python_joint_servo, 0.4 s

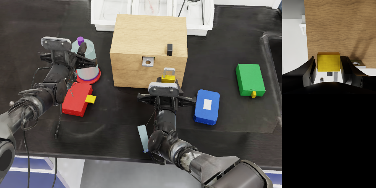R joints 39 129 -77 55 -50 -33, 531 -63 137, 99 -3 -13, 3 100 1, 39. L joints -8 122 -82 -9 -23 7, 616 229 188, 97 -8 -21, 8 100 0, 36. Camera 17 -17 816, 56 4 -82, 7 -100 0
right.servo_j([0.681, 2.249, -1.346, 0.968, -0.880, -0.581])
right.gripper.move(0.039)
left.servo_j([-0.148, 2.133, -1.437, -0.161, -0.402, 0.121])
left.gripper.move(0.036)

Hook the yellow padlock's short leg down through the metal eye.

right.servo_j([0.778, 2.279, -1.473, 1.118, -0.840, -0.751])
right.gripper.move(0.000)
